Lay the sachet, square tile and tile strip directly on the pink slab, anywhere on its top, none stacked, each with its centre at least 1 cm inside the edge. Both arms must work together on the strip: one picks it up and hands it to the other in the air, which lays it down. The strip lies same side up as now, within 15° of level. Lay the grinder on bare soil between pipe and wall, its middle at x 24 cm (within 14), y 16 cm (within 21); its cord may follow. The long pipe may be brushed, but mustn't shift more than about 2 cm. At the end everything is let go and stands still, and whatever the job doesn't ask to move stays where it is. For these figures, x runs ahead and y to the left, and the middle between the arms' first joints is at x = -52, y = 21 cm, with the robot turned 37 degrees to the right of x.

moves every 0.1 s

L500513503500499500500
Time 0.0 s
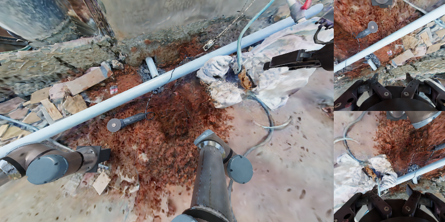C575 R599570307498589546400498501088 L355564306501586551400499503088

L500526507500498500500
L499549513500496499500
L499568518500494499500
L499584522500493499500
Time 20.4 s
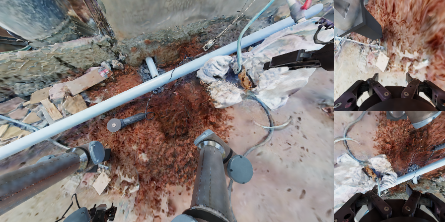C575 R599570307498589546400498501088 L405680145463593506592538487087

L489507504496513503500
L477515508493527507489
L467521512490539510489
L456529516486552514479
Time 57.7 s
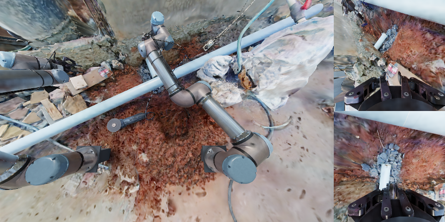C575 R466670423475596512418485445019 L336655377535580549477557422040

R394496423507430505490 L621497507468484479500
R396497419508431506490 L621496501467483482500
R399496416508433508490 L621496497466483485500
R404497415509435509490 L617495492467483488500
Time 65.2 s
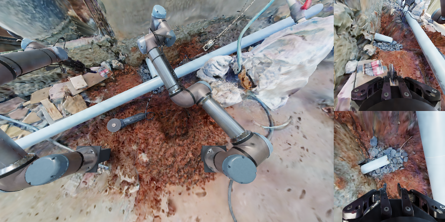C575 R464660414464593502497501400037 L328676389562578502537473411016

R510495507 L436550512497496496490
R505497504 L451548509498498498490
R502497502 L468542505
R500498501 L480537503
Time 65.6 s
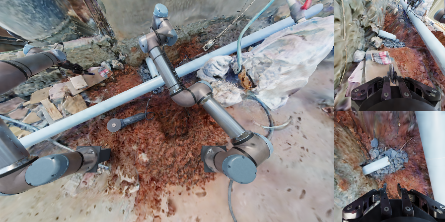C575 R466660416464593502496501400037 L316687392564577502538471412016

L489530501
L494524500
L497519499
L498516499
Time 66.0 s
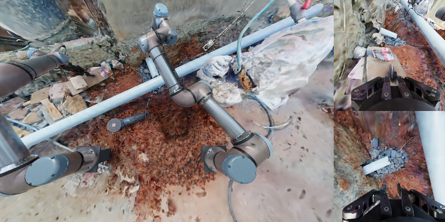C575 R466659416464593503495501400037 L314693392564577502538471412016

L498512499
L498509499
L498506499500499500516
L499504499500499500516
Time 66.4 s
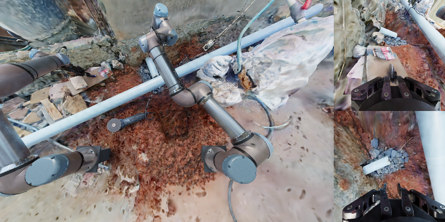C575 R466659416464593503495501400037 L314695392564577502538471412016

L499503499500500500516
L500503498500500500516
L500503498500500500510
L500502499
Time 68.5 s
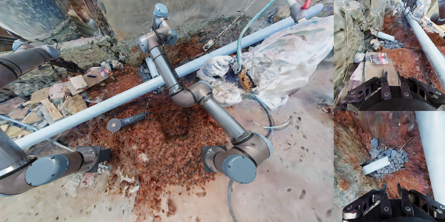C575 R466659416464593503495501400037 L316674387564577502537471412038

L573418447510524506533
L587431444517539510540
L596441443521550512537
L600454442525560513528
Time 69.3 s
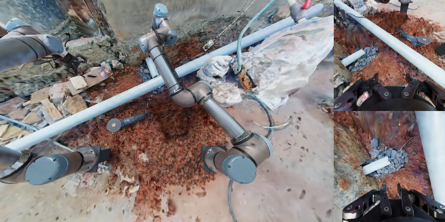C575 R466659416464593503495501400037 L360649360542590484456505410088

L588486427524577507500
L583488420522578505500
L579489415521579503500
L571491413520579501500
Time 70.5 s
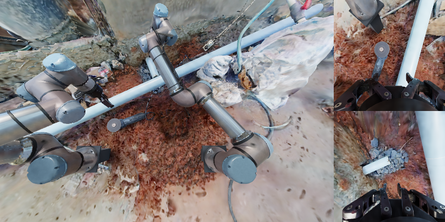C575 R466659416464593503495501400037 L408649299506599489438512577088

L547571424504533499500
L539576442502518499500
L531576457501509499500
L520565471501504500500
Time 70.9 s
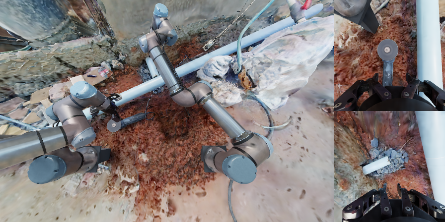C575 R466659416464593503495501400037 L418667285504599490456511589088

L511553481
L505536489
L502522494
L500512497
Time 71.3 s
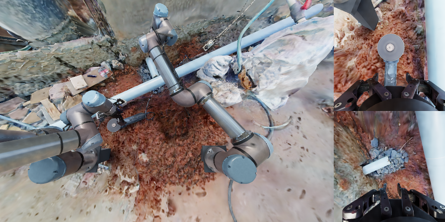C575 R466659416464593503495501400037 L420677281504599491457510590088

L500506498
L500503499
hold
hold
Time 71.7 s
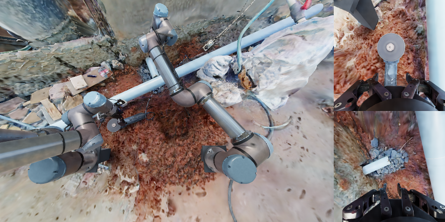C575 R466659416464593503495501400037 L420678281504600491457510590087

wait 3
L501511499
L502523497
L503535496
L503542496
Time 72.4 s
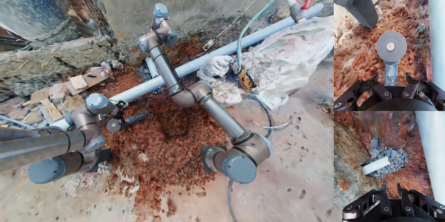C575 R466659416464593503495501400037 L421682280504600491457510590087

L503542496
L502541496
L502533496
L501527497
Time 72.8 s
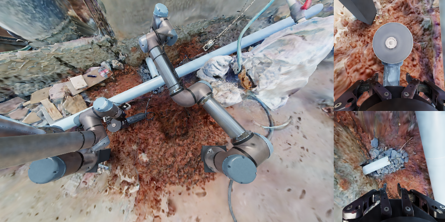C575 R466659416464593503495501400037 L421692279504600491457510590087

L501520498
L501516498
L500511499
L500507499
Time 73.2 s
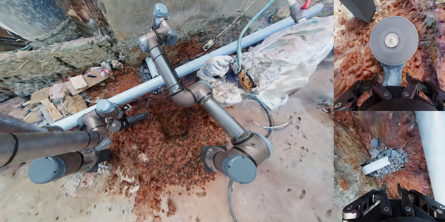C575 R466659416464593503495501400037 L422696279504600491457510590087

L500504500499500499460
L500502500499500499460
L500501500499500499460
hold
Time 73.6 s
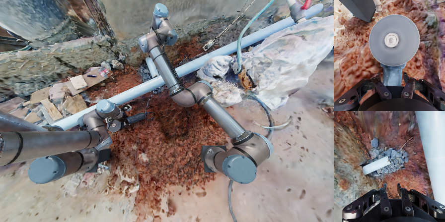C575 R466659416464593503495501400037 L421697279504599490457511590068

L501500500500500500460
L501500500500500500460
L501500500500500500460
L501500500500500500460
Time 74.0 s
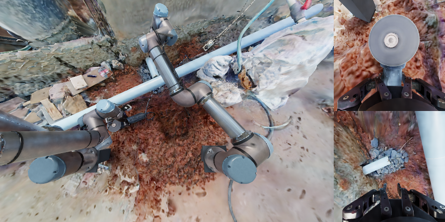C575 R466659416464593503495501400037 L421697279505599490457511590061

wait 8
L501490500
L501480500
L501467500
L502457501
L502452501
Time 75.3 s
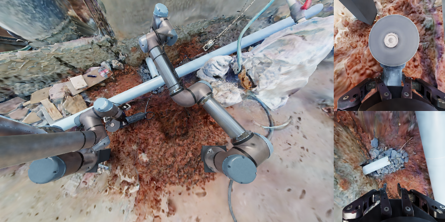C575 R466659416464593503495501400037 L421691279504599490457511590061

L502450501
L501456501
L501462501
L501473501
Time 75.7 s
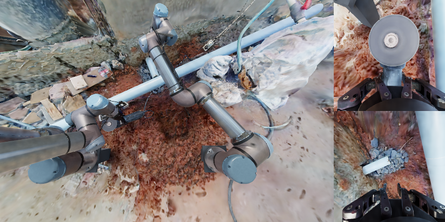C575 R466659416464593503495501400037 L421682279504599490457511590061

L501482501
L501489501
L501494501
L501496501
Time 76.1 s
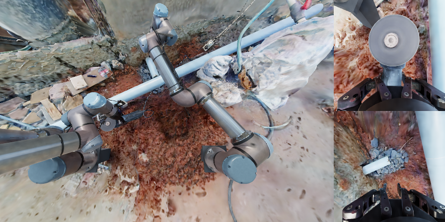C575 R466659416464593503495501400037 L421677279504599490457511590061

hold
hold
hold
L501502500
L501502499
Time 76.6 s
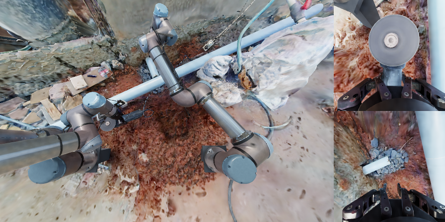C575 R466659416464593503495501400037 L421677279505599490457511590061

L500502499
hold
hold
hold
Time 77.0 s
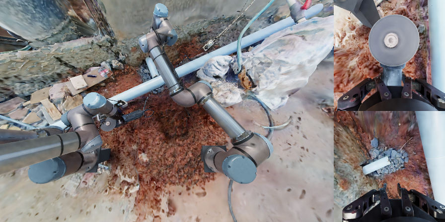C575 R466659416464593503495501400037 L422677279505599490457511590061

hold
hold
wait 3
L499486502
L498472505
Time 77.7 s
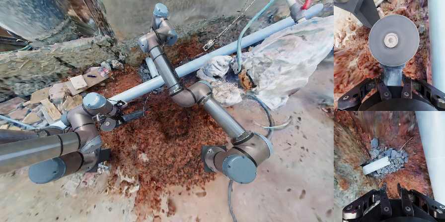C575 R466659416464593503495501400037 L421677279504599490457511590061

L496451509
L494434512
L489431520
L485431527501499499490
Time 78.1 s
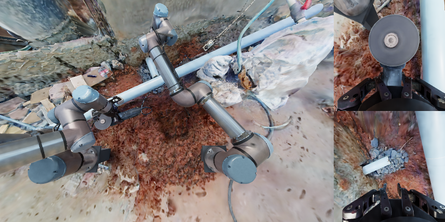C575 R466659416464593503495501400037 L420665281504599490457511590061

L477443542502499498490
L471453555502498497490
L464468571503498496490
L459479583503498495490
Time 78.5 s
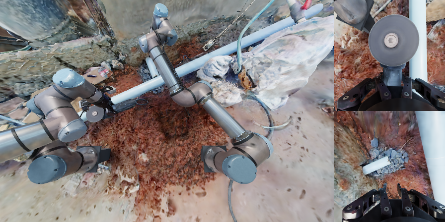C575 R466659416464593503495501400037 L413652294507599491456511589061

L455489591504497494490
L452494596504497494490
L451497600504497494490
L450498601504497494490
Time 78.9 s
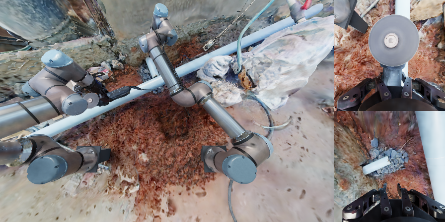C575 R466659416464593503495501400037 L403650316512599494454510588061

L450500601504497494490
L449502601504497493490
L452511595504497494490
L455519589503497494490
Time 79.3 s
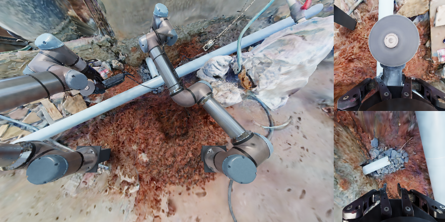C575 R466659416464593503495501400037 L391650339517599497453510588061

L462535576503498495490
L467548566503498496490
L475564550502499497490
L481577537
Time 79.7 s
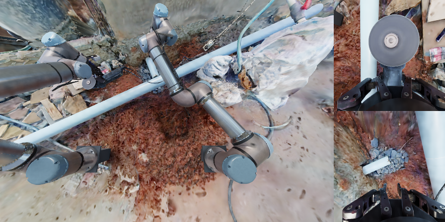C575 R466659416464593503495501400037 L383661355520598499452511587061

L488587524
L492593515
L495596509
L497598505
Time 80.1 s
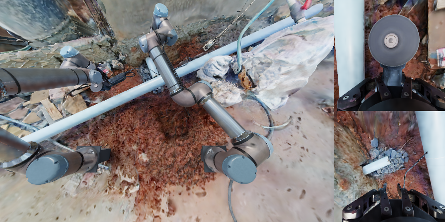C575 R466659416464593503495501400037 L381682360521598500452510587061

L498593502
L498586501
L499571501
L499558501
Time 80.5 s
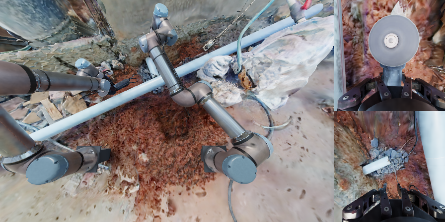C575 R466659416464593503495501400037 L380703360521598500452511587061

L500546502
L500539502
L500531502
L500524501
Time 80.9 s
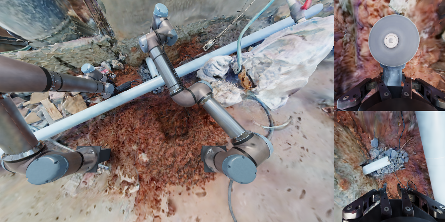C575 R466659416464593503495501400037 L380713360521598500452511587061

L500519501
L500515501
L500512502
L500511502
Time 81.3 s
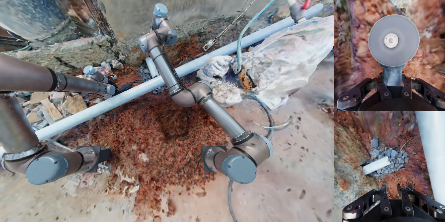C575 R466659416464593503495501400037 L380717360521598500452511587061

L500507502
L500505502
L500503501501500500527
L500501501501500500527
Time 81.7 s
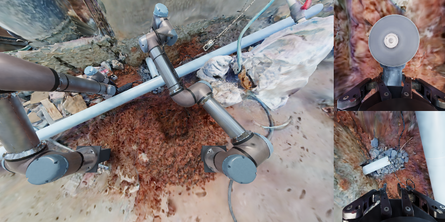C575 R466659416464593503495501400037 L380719361521598500452510587061

L500501501501500500527
L500501501500500500527
L499501500500500500522
L499501499499500500508
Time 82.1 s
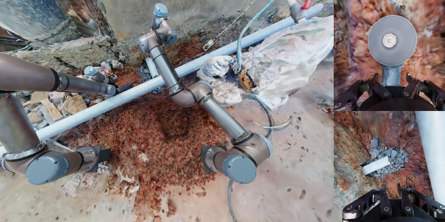C575 R466659416464593503495501400037 L380718361521598501452510587088

hold
hold
hold
hold
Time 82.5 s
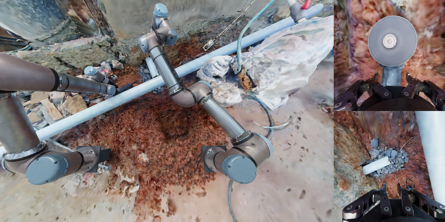C575 R466659416464593503495501400037 L380719361521598500452511587088

hold
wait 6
L498485501
L496470501
L493449501
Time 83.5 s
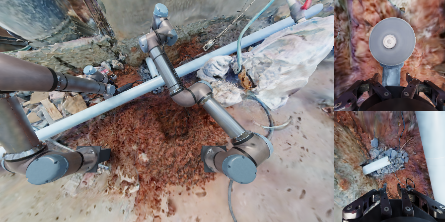C575 R466659416464593503495501400037 L380716361521598500452511587088

L491432501
L489423501
L489419500
L490429500
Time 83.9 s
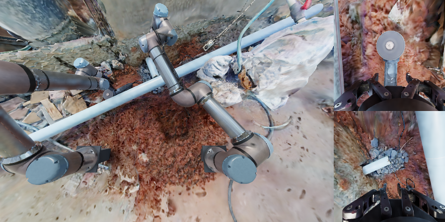C575 R466659416464593503495501400037 L377699362521598500452510587088

L492441499
L494460499
L496475499
L498486500
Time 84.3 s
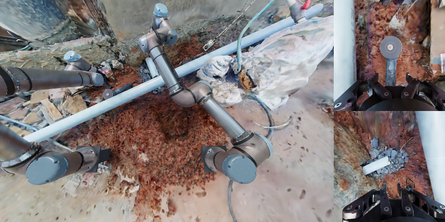C575 R466659416464593503495501400037 L376689361521598500452511587088

L499492501
L500496501
hold
hold
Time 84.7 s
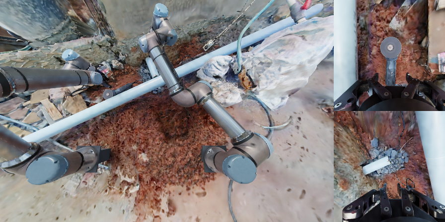C575 R466659416464593503495501400037 L376686361521598500452511587088

L500502500
L500502500
L500502500
L500502500
L500502499
L500502499
hold
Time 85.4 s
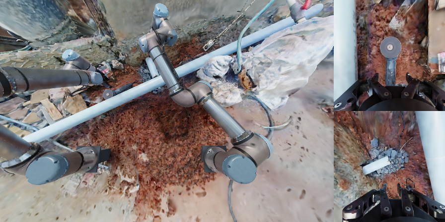C575 R466659416464593503495501400037 L376686362521598500452510587088

hold
hold
hold
hold
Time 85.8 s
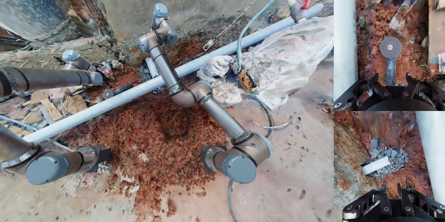C575 R466659416464593503495501400037 L376687361521598500452511587088

hold
hold
hold
hold
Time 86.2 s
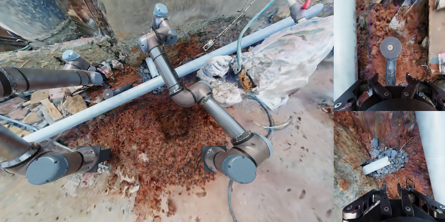C575 R466659416464593503495501400037 L376687361521598500452511587088

hold
hold
hold
hold
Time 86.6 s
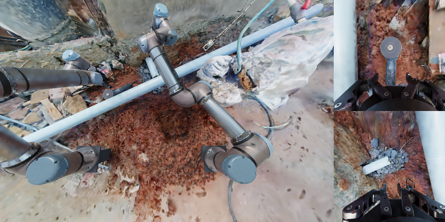C575 R466659416464593503495501400037 L376687361521598500452511587088

done
